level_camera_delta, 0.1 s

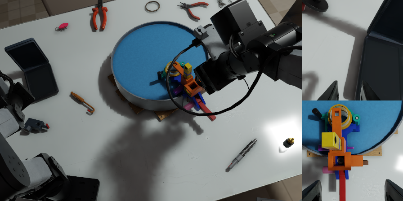R 104 562 368, -28 88 39, 81 1 58, 68. L -446 670 393, -34 63 69, 80 -19 57, 25. Camera 737, -6 88 47, 100 7 0

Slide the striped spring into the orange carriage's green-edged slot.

R500500500500500500499 L460498481494489506501
